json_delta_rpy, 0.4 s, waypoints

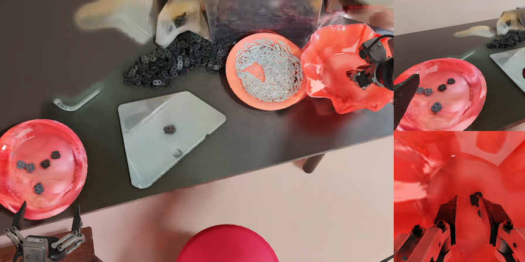R 705 -441 50, 42 20 -88, 41 -91 -1, 26. L 419 218 146, 95 -12 -28, -12 -99 1, 100. Camera 147 -53 1376, 31 -2 -95, -5 -100 0

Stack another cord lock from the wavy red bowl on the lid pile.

{"right": {"position": {"x": 2.8, "y": -12.3, "z": -8.0}, "rotation": {"roll": -0.7, "pitch": -0.6, "yaw": 0.3}}}
